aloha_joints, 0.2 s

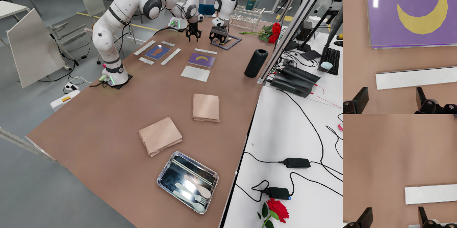R joints 47 52 27 -76 -30 127 -17, 316 175 83, 10 9 -99, 98 14 11, 68. L joints -7 34 -29 -105 17 128 41, 517 192 93, -12 1 -99, -99 -11 12, 71. Camera 819 -1102 767, -30 51 -80, 87 50 -1
[-0.131, 0.590, -0.503, -1.834, 0.294, 2.227, 0.711, 0.80, 0.815, 0.905, 0.468, -1.324, -0.517, 2.222, -0.295, 0.77]

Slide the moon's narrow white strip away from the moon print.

[-0.150, 0.541, -0.542, -1.772, 0.252, 2.138, 0.678, 0.86, 0.712, 0.540, 0.555, -1.851, -0.469, 2.350, -0.167, 0.82]
